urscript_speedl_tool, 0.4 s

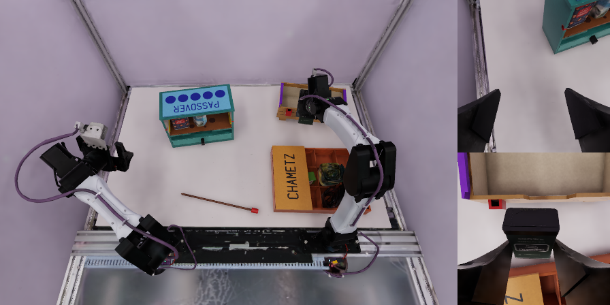R 296 800 626, 13 73 67, 98 -1 -18, 56. L -386 712 409, 19 43 88, 98 -1 -21, 90. Camera 954, -2 87 49, 100 2 0

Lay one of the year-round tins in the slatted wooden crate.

speedl(in_tool([0.070, 0.074, 0.065, -0.04, -0.18, 0.02]), a=5) # right
rq_move(211) # right
speedl(in_tool([0.000, 0.000, 0.000, 0.00, 0.00, 0.00]), a=5) # left
rq_move(1) # left
